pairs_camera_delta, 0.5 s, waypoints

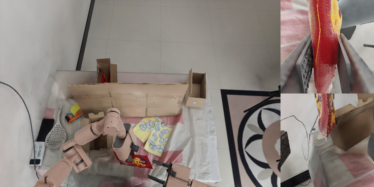R 66 393 1142, -94 -28 22, 35 -62 70, 82. L -44 327 1128, 22 75 63, -30 66 -69, 20. Camera 1398, 0 -49 -87

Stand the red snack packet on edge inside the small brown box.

R: rotation rx=-0.2 ry=-0.3 rz=+0.4 grip=-1 | L: position x=-7 y=-8 z=-5 rotation rx=+0.0 ry=+0.0 rz=+0.2 grip=-2
